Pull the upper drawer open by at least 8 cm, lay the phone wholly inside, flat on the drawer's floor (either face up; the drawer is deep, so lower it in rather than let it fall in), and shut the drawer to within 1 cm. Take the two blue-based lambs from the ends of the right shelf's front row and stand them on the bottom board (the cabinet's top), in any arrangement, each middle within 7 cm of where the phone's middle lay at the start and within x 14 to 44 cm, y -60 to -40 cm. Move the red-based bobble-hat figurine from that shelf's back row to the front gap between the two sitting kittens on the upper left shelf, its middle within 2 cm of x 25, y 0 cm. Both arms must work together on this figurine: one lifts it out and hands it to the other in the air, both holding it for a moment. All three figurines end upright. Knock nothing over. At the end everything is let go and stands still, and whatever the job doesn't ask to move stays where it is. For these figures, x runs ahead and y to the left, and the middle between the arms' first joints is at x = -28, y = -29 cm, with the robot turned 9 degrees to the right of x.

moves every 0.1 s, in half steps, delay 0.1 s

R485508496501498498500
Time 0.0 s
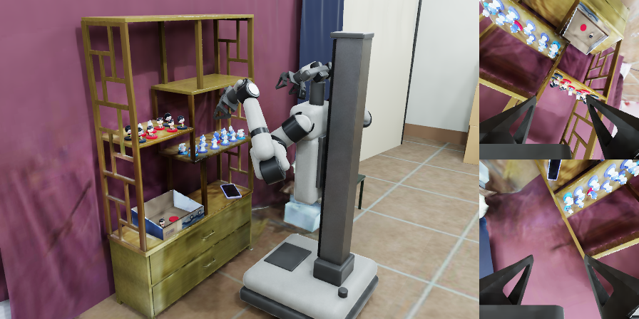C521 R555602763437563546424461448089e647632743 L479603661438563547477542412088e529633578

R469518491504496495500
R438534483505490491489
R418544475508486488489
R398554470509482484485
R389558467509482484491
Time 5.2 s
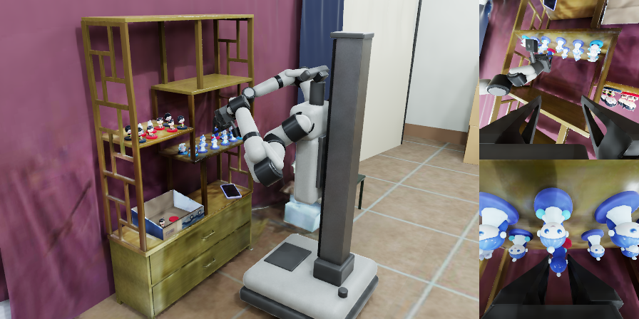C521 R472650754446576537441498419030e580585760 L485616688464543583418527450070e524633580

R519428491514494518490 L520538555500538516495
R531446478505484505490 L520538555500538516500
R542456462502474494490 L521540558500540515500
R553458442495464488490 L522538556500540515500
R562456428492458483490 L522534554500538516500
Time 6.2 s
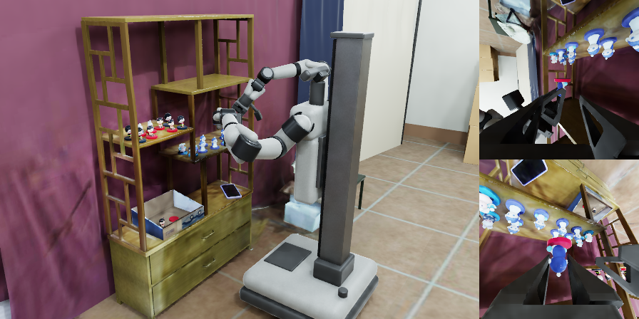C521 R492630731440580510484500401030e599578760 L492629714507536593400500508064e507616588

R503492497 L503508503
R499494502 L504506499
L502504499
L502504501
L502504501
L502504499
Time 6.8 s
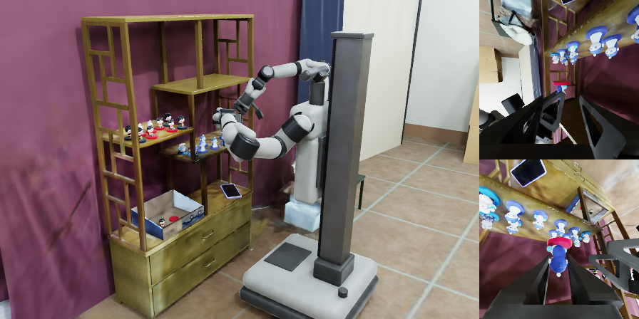C521 R493629730441580508486499401030e599578760 L492630714509536593400499510064e505615589

hold
hold
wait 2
L498506516500508500500
L497514532501514498500
L497522547499518498500
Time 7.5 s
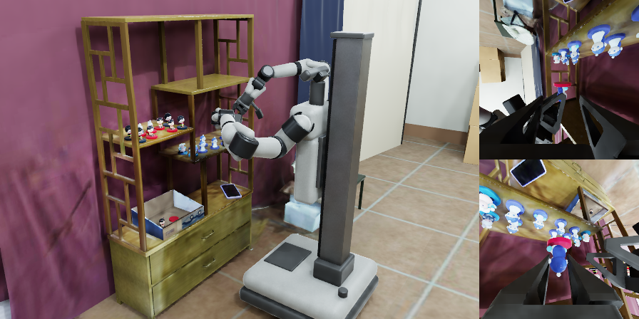C521 R493628730441580508486499401030e599578760 L492631716512535593401499513064e504613591

L502526552498522499500
L505518549498514499500e461422560
L513498543497508503500
L513478541502504507500
L503496534
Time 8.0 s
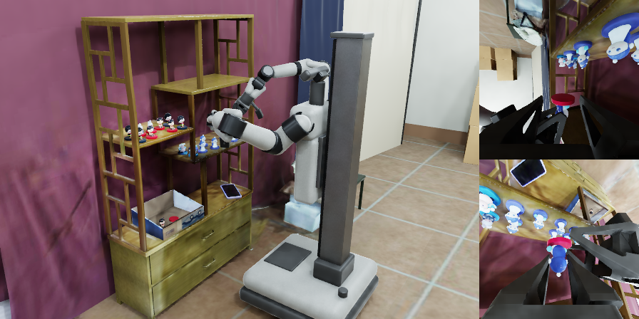C521 R493628730441580508486499401030e599578760 L493635727524536590403502525064e495601603

L502498521500498500492
L499496510500500500492
L497496503500498500483
L496496501501498502483
L499498502500498500483
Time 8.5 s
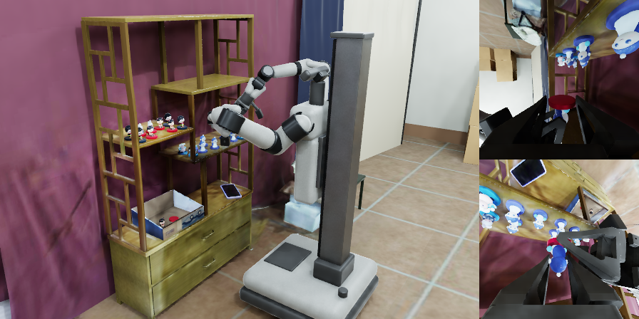C521 R493628730441580508486499401030e599578760 L493635731524536590403501525047e493598607

L501498502500500500483
L500498500500500500483
L500496500500500500492
L500498500500500500492
L500500500500500500492
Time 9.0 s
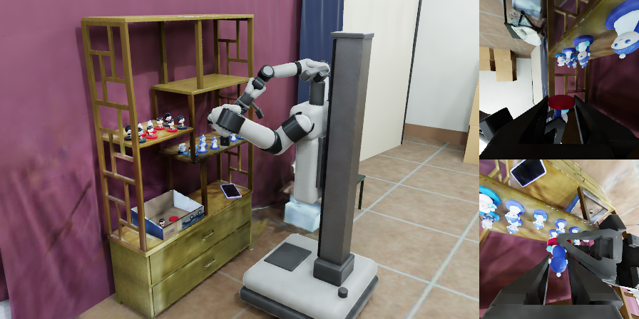C521 R493628730441580507486499401030e600578760 L493635731524536590403501525044e493598607

hold
hold
hold
R500500500500500500519
R500498500500500500519
R500498500500500500514
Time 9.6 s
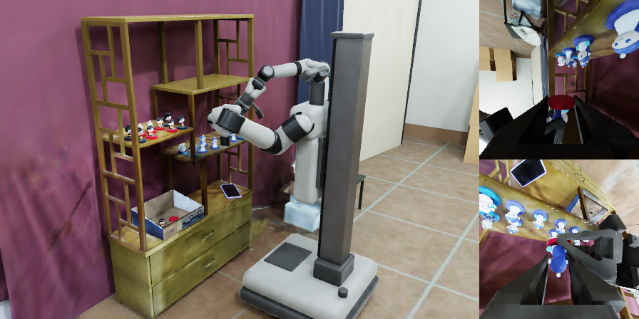C521 R493628731441580508486499401039e600578760 L493635731524536590403501525044e493598607

hold
R512486495
R521472493
R534450497
R544440498
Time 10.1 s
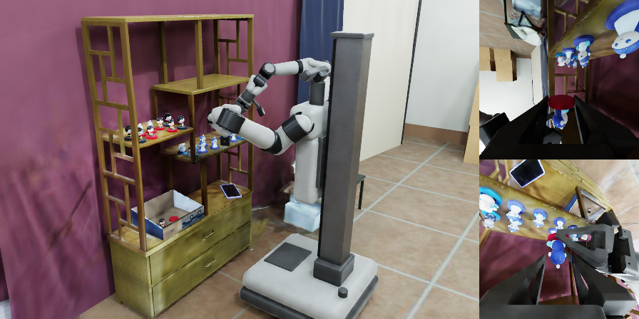C521 R495624730441581506486497401046e602577760 L493635731524536590403501525044e494598606

R537444500 L494498486500498500490
R527460501 L489494472
R516484502 L478488446500488500490
R508496502 L468484427500482500490
R503502503 L451474407502470501490
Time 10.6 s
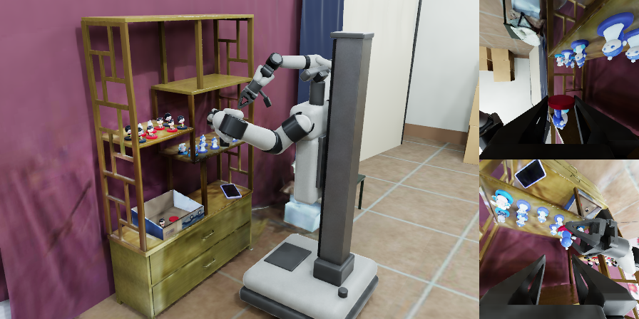C521 R502614729440580506486497401046e608576759 L491634723520537591402502521044e498604599

R503502503 L439470398502462501490
R503502503 L434466394502456501490
R503502503 L431466396502454501490
Re497510503 L431472398502452501490
Re496510505 L433478396502452501490
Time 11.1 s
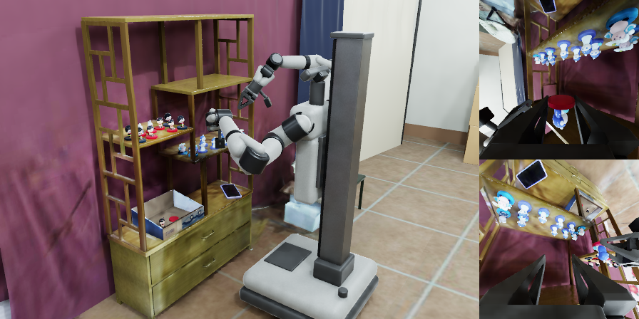C521 R502614729440580507486499401046e608576759 L476627698487537592401500486044e515626582

R499504502 L433482398501452498490
R498502506 L429486397499452496490e551530487
R497498503 L425486398499452498490e540518490
L424492400499452498490
L424500408499456496490
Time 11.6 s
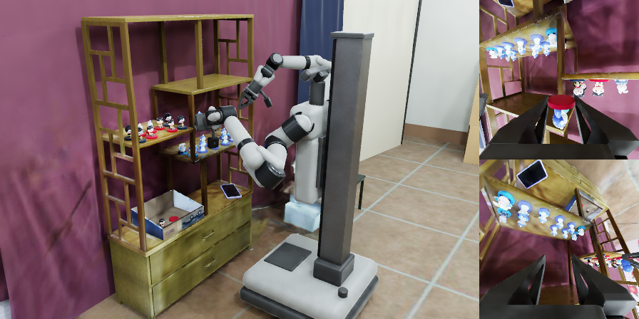C521 R502614729441580507486498401046e608577759 L457621673449537578416499446044e527636579

L418490413499456498490
L426496438499464498490
L434498461499472498490
L451502489497482497490
L462496504498488499490
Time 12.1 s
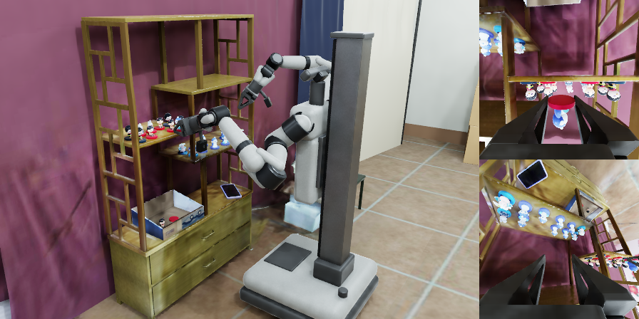C521 R502615729441580507486498401046e608577759 L439621656428540557438500421044e527637579

L481496509
L493498502
hold
hold
L485500508
L473502515
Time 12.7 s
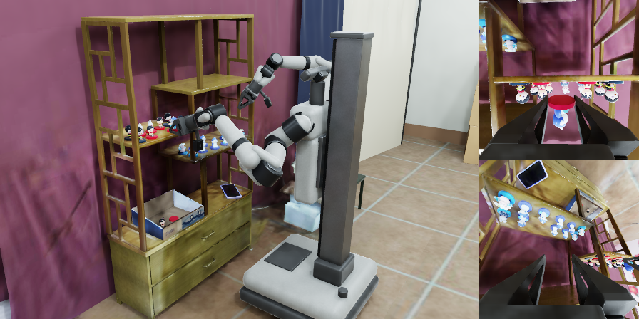C521 R502615729441580507486499401046e608577759 L435621657426540554441500419044e524634579

L458506526501500504490
L446506529
R514506508499502498506 L455512527
R526512518496502493506 L468512524
R551522533491504489500 L483514516
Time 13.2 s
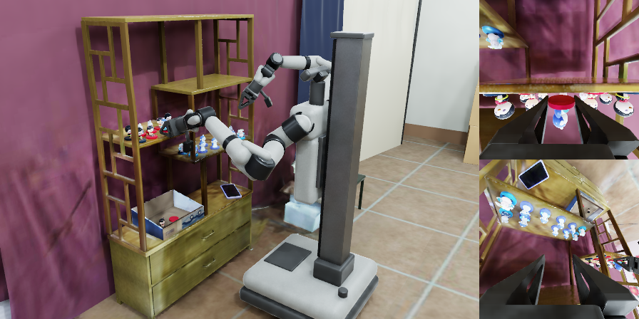C521 R503615730442581508486499401049e609579759 L424623662425538554442500418044e518630581

R569532544488506484500 L491520510
R587540553484506483505 L496512505499502502514
R594544557484508483505 L499506504500502500508
R598554556483508487511 L501504502500502500505
R596556552482508491509 L501506502
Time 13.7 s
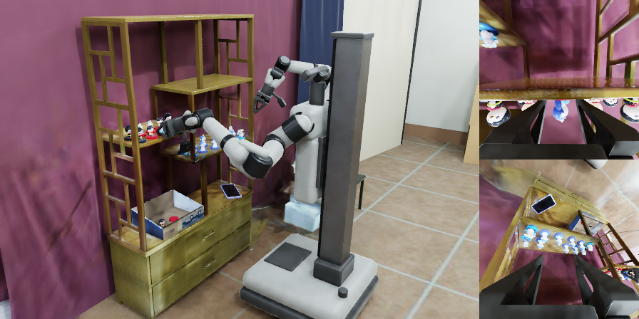C521 R523624743455589502480492402056e622593762 L422624664424536554442499419052e517629581

R592566549480510497509 L515504492
R587572547481510501506 L528502481
R578586540482510505507 L551492466e535544495
R566594537483512508505 L561488459e543552495
R543606531483514508507 L557484466503500497500
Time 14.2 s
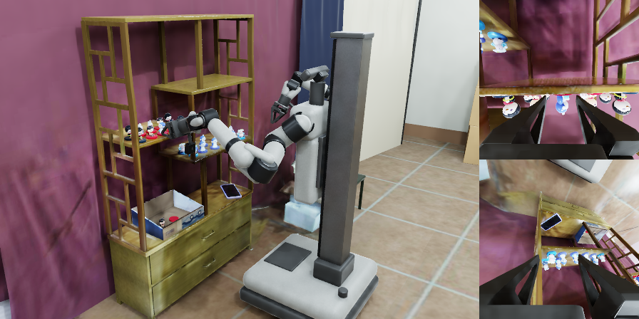C521 R545643757456590495472481406068e637622757 L429625660425538554441499419052e521633580

R523608523483516510505e533586447 L549484474505500497500
R496608515487518509511e519574455 L534518489509504490500
R476610510490522507509 L520540495514504485500
R452608501490524506509 L511576505524508473500
R436592505495526505506 L511596511531510465500
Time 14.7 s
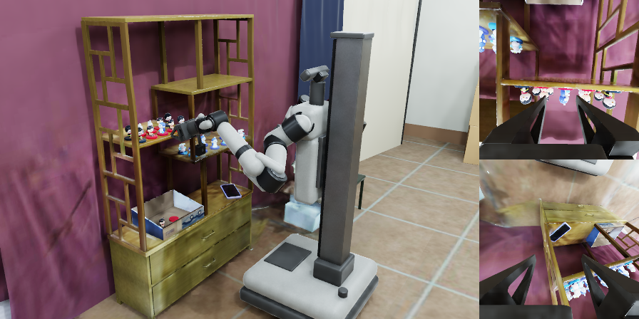C521 R547674763452588494457470415081e643642747 L438626656429538560439510421052e529641580

R428588499498526501507 L511614511535510458494
R422586495498528499505 L512614510538508459494
R419584492500530494500e459460559 L513620512539506457494e520540510
R418578498503532490500e438484551 L515620514537506456500e513542514
R413572507508534488500 L514612516537502458494
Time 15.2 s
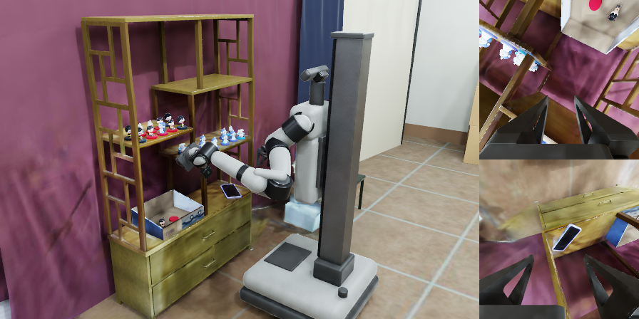C521 R531702760456590502434470431088e635646751 L442657660451540578446556437045e534649580

R398572507507540490500 L511602520536498460495
R387560496505538491500 L518606526534494460490
R385554495505538489500 L524612527528492458492e508538523
R395548496503534488500 L529604531523484463492e523550529
R404540494503530490500 L530598535518478466500
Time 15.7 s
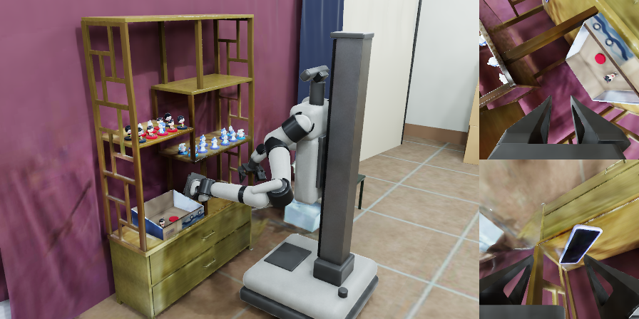C521 R511724760477595519411487456088e612662746 L448688667461533586477587456032e537656584

R427522501504520495500 L537602537509472469490
R445510497501512498500 L543600539502468471492
R469498500500506500500 L549600541497466474500
R482492499 L558610539495464474500
R490492499 L554610536494464478500
